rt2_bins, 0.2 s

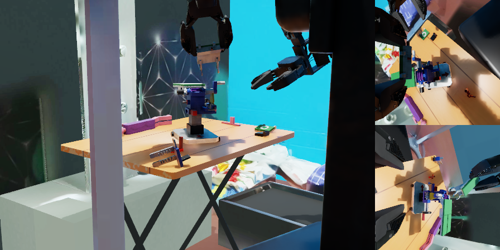R 290 -162 140, 15 89 -43, 98 -20 -9, 72. L 321 7 248, 19 -30 -94, 57 81 -14, 64. Camera -696 858 311, 78 -60 -20, -61 -79 0

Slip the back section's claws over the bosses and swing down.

0 122 137 128 127 122 124 31 127 132 126 136 129 136 182
